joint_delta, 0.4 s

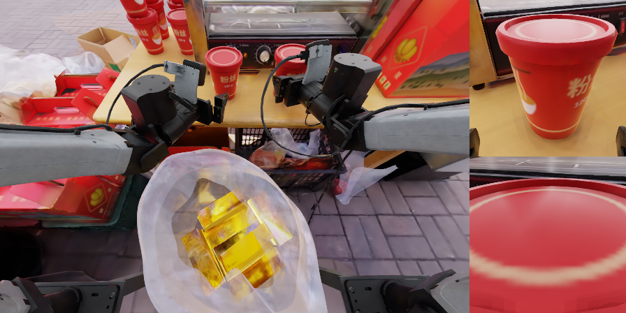R joints 21 109 60 39 5 1, 519 -164 73, 95 27 -18, 28 -96 1, 85. L joints -34 111 59 43 -8 -1, 470 61 63, 89 -43 -15, -44 -90 1, 98. Camera 109 -1 344, 49 -1 -87, -2 -100 1

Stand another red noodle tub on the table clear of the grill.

R379370318563461496496 L501615659444501499500
